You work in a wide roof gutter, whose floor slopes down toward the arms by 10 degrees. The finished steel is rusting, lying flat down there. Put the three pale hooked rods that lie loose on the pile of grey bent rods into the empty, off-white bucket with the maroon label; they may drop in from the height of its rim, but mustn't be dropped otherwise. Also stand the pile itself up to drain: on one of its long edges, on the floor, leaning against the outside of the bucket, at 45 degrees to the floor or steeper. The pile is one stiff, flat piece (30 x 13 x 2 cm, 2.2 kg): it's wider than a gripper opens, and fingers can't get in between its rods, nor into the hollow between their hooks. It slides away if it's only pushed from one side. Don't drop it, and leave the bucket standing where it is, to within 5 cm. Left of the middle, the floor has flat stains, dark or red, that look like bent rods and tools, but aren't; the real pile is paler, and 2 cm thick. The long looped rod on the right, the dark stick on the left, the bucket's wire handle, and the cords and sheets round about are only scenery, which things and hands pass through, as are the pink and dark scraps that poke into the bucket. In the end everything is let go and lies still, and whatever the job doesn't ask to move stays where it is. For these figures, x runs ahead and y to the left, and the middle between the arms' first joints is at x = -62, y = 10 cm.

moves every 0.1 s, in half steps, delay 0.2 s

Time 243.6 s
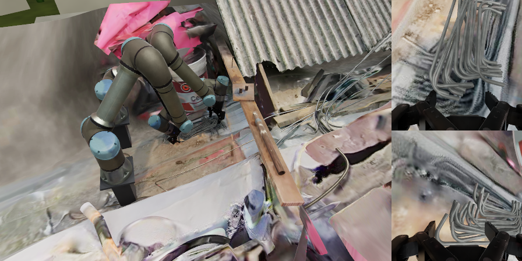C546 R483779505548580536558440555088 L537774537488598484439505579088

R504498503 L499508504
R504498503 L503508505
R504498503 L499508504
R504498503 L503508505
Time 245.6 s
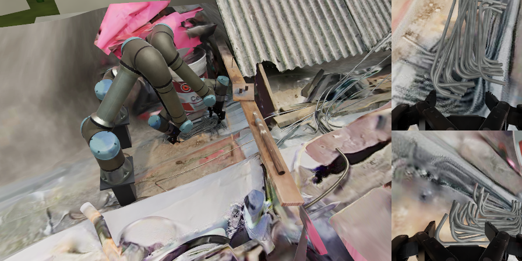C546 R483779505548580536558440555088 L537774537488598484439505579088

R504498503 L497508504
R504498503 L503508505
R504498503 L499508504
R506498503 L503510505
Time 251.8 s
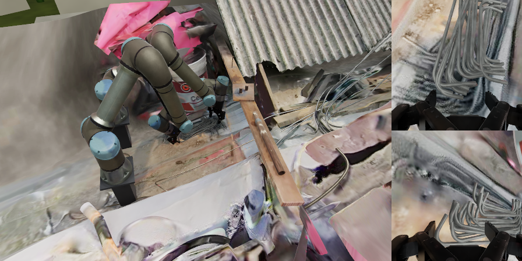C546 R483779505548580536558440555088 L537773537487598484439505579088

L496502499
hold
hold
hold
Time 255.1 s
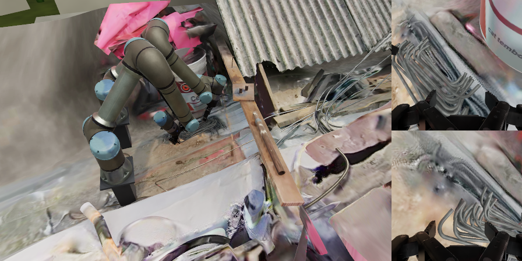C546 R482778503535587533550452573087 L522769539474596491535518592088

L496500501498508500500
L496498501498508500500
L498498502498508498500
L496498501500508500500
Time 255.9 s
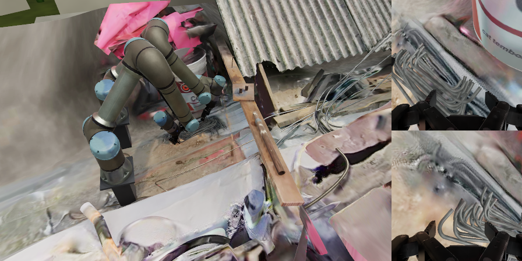C546 R482778503535587533550452573087 L519769539473596493544519588088

L498498502498508500500
hold
hold
hold
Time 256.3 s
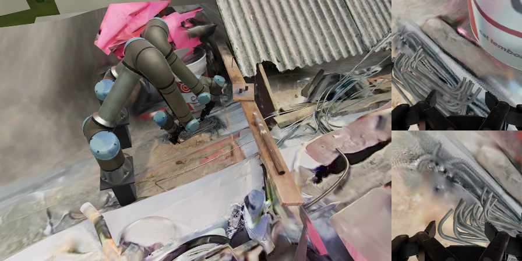C546 R482778503535587533550452573087 L519769540473596493548520585088

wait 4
R500504500 L498502500
R502506502 L498506498
R502506502498502500500 L498506498
R502504502 L497508495
R500502502 L495508495
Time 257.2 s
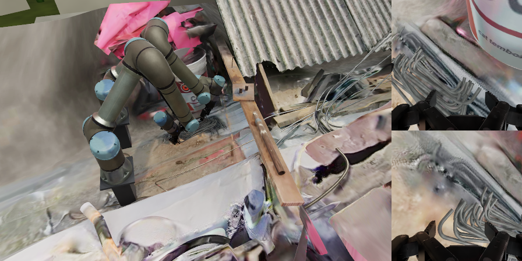C546 R482779503535587533550452573087 L519769540473596493549520585088

R502502502 L495508495
R501502504 L495506495
R503502505 L495506495
R501502504 L493506495
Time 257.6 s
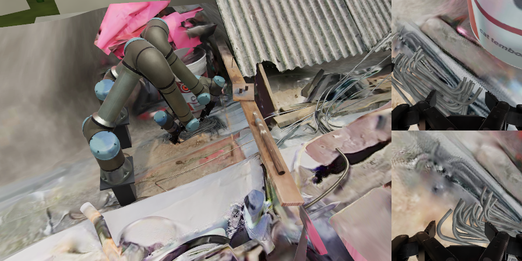C546 R483779503536588533550453572087 L519770539473596493549520585088

R504502503 L495506495
R503500505 L495506495
R505500505 L497504495
R507500505 L494504497
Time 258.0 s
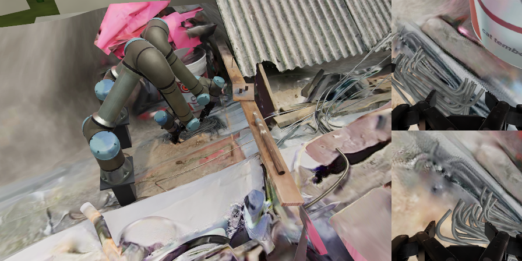C546 R483779503535588532550453573087 L518770539473596493549520585088

R507498507 L494504497
R509498507 L493504495
R511498508 L493504495
R511498508 L493504495
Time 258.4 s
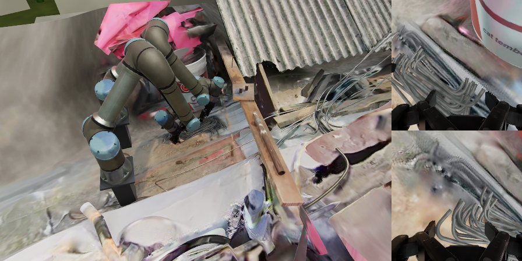C546 R483779504535588532551454573088 L518771539473596493549519585088

R513496510 L491504493
R513496510 L491506493
R515496510 L491506493
R515496510 L491504493
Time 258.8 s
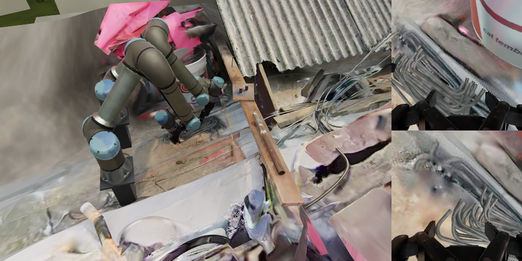C546 R483779504534588532551454573088 L518771538474596494549519585088

R513496510 L491504493
R513496510 L491504493
R515496510 L491504493
R515496510 L491504493
R515496510 L491504493
R513496510 L491504493
R515496510 L491504493
R515496510 L491504493
R515496510 L491504493
R513496510 L491504493
R513496510 L491504493
R515496510 L491504493
R515494510 L491504493
R515494510505500497500 L493502493
R515492510506500499500 L493500493502500502500
R515490510508500499500 L491498493503498505500
R515488510508498499500 L491494491505498507500
R513486510510498499500 L491492491505498507500
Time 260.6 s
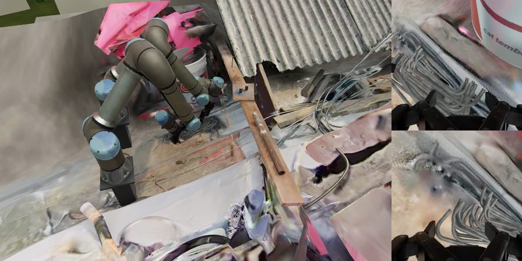C546 R483779504533589533551454572088 L518771538474596495549518585088

R515486508512498502500 L493492489507500507500
R515486508512498502500 L493492489507498507500
R515488508508498499500 L493496491505498507500
R513488510 L491500491
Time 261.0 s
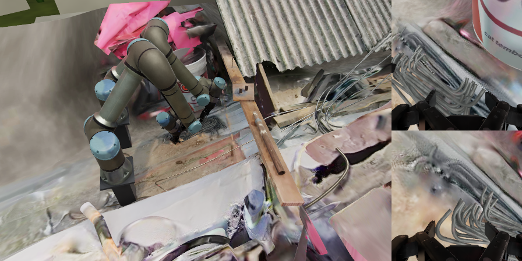C546 R483778503530588537552452571088 L518769538471596499547515587088

R513490510 L493502493
R513492510 L493502493
R513492510 L493502493
R513492510 L493502493
R513492510 L493502493
R513492510 L493502493
R513492510 L493502493
R513492510 L493502493
R513492510 L493502493
R513492510 L493502493
R513492510 L493502493
R514490514504500499500 L494498497499500504500
R516488518508500499500 L494494501503500505500
R519484525512498502500 L497488508507498507500
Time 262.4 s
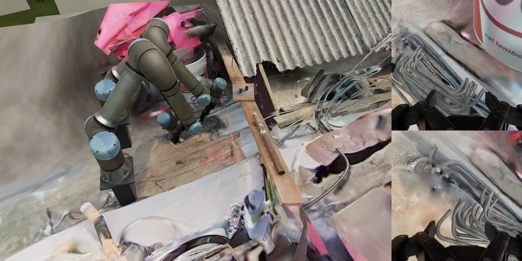C546 R483778503529587539552451570088 L518768538470595501546514587088

R520484529516498502500 L496486512511496508500
R522482531518496504500 L500484514513496510500
R520482533518496504500 L498486514515496510500
R521486525512496502500 L499492506509498509500
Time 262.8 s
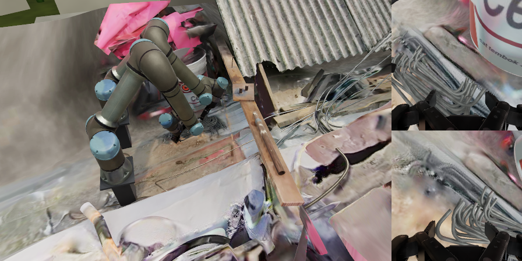C546 R484776506526586545553449567088 L518766541467594506545511589088

R519486525512498504500 L497494508509498507500
R517490523514498504500 L495494505509498509500
R519488525514498504500 L495492507511496510500
R517488523514496502500 L497494506511496510500
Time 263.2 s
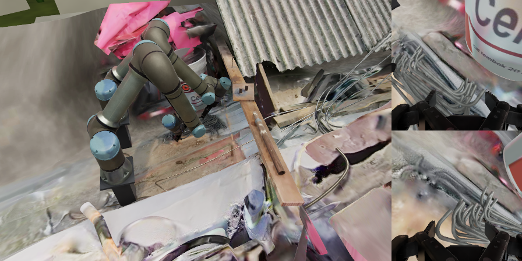C546 R485775509522583551554446564088 L519763544463592512543506590088

R517488521514496502500 L495494505511496510500
R519488523514496502500 L497494508511498508500
R500500500500500500500 L500500500500500500500
R500500500 L500500500500500500500
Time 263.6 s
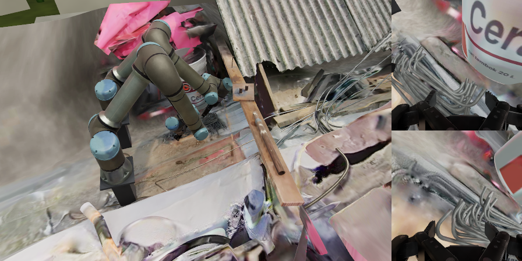C546 R485774511518580557555443562087 L520761546458589518541501591088

R477514475494502499500
R491506489 L496498499
R499502494
hold
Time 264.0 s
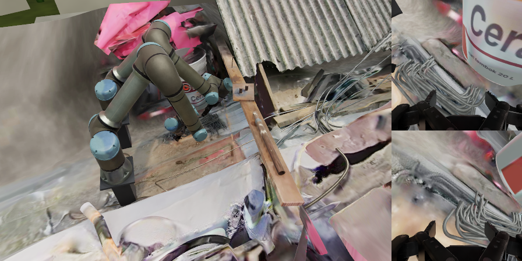C546 R484775510518580558555443561087 L519761546458589518541500591088

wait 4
R502502502492500497500 L503504506492502497500
R501502504487502492500 L507506511484502496500
R501502506483504490500 L508508515481502493500
R501502506485504490500 L506508515482502496500
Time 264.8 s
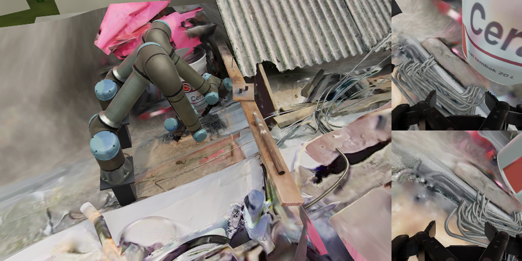C546 R484775510519581555554444563087 L520761546458589517541502591088

R501502506487502492500 L506506513486502496500
R501502504487502492500 L503506510486502496500
R501502504489502492500 L505506509489500494500
R501502504489502492500 L503508508488502496500
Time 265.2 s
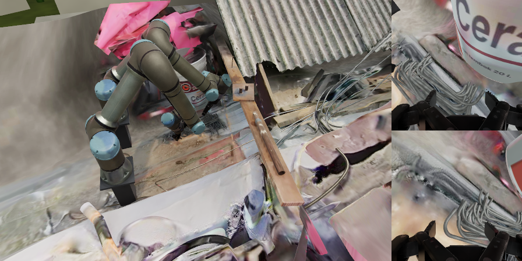C546 R485776511525584547552447567087 L521763549461592507543511590088

R501500504489502492500 L503506508490502497500
R501500504489502494500 L503506506490502497500
R501502504491502495500 L503504506492500497500
R501502504493502495500 L501506506492500499500
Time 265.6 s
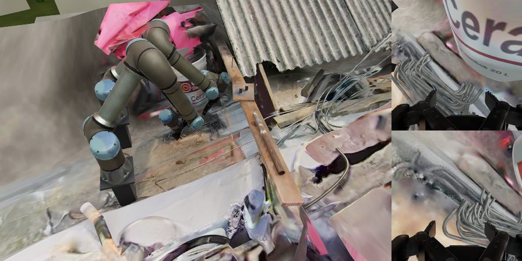C546 R485776512530586540551450570087 L522764550464593501544516588088

R500504502495500495500 L501504504494500499500
L502504502
R500504500 L500504500
R500504502498502500500 L500506502
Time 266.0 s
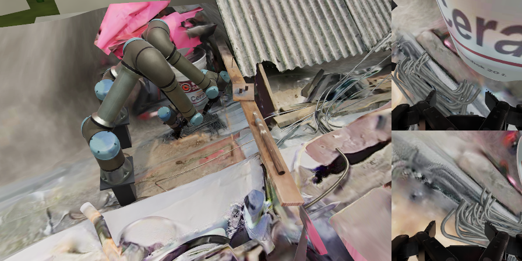C546 R485776512533587536549451572087 L522765551465594497544519588088

R502504502 L500506502
R502502502 L498506500
R502502502498500500500 L500506500
R502502502 L500506500
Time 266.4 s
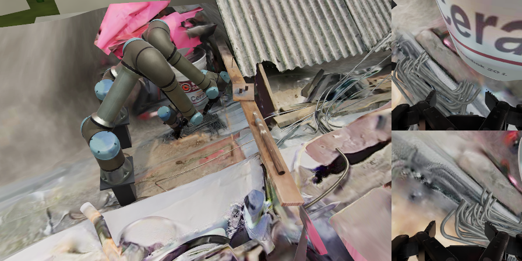C546 R485776513533587535550452572087 L522766551465594497544519588088

R502504502496500497500 L498506500
L500504500
R502504502 L498506500
L498508498
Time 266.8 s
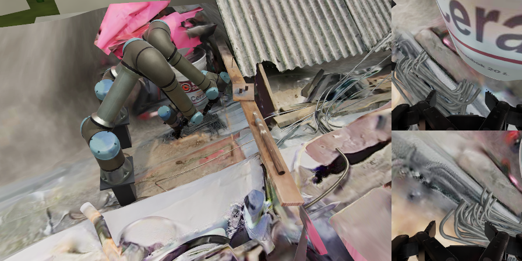C546 R486777513534588534550452573087 L523766551465594497544519588088

R502502502498500500500 L500506498
L498502500
L498500500
hold
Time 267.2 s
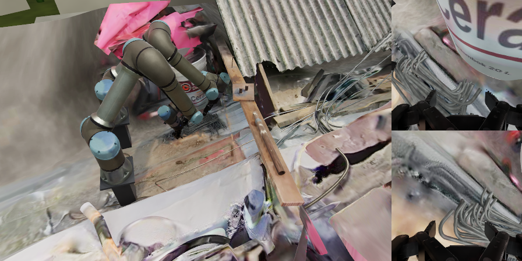C546 R486777514535588533549453573087 L522768551465594497544519588088

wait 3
R502502500 L502502498
R504504501 L503504496
R506504501 L503506496
R506502501 L501508496
R504500503 L499508496
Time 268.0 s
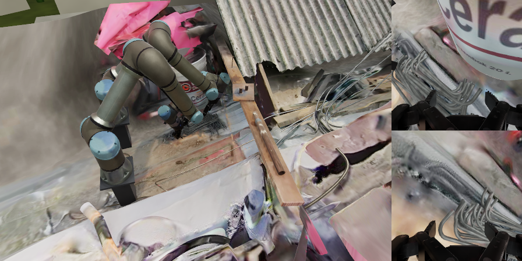C546 R486778513534588533549453573087 L522768551465594497544519588088

L499506496
R502500502 L497506495
R503500505 L494506497
R503500505 L496506497
